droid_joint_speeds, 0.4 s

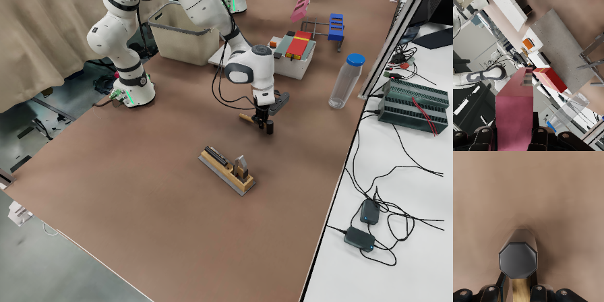R joints 10 33 -1 -115 -4 156 24, 625 -426 27, 12 -2 -99, -18 -98 0, 26. L joints 19 19 1 -126 -71 89 -84, 506 437 239, 7 -98 -18, 62 19 -76, 33. Camera 862 -1147 851, -31 50 -81, 88 48 -3

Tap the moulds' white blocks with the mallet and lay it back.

[-0.06, -0.27, 0.09, -0.14, 0.00, -0.10, -0.28, 1.00, -0.12, -0.30, -0.10, -0.18, -0.04, 0.23, 0.37, 1.00]
